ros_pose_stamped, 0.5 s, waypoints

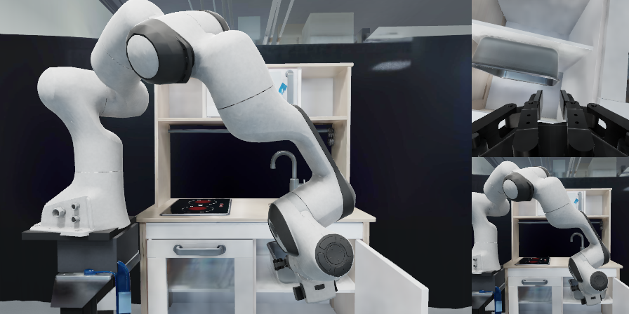R 495 62 129, -8 92 -38, -97 -15 -17, 23. Camera 371 -753 437, -4 100 -3, 100 4 0
pose: {position: {x: 0.4945, y: 0.0618, z: 0.1294}, orientation: {x: -0.660, y: 0.504, z: 0.373, w: 0.413}}
gripper: {position: 0.0232}

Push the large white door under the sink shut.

pose: {position: {x: 0.5390, y: -0.0124, z: 0.1898}, orientation: {x: -0.800, y: 0.449, z: 0.251, w: 0.307}}
gripper: {position: 0.0075}
